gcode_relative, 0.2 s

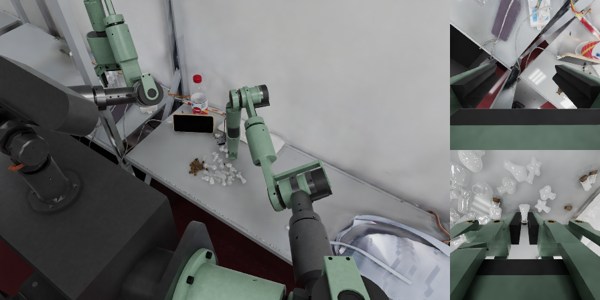R 516 62 22, 15 10 -98, 80 57 18, 10. L 407 459 240, 0 0 -100, 66 -75 0, 75. Camera -109 -328 953, 52 35 -78, 56 -83 0

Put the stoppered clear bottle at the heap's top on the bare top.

T1 G91 G1 X0.2 Y0.2 Z3.0 A0.0 B0.0 C0.0 S0.7
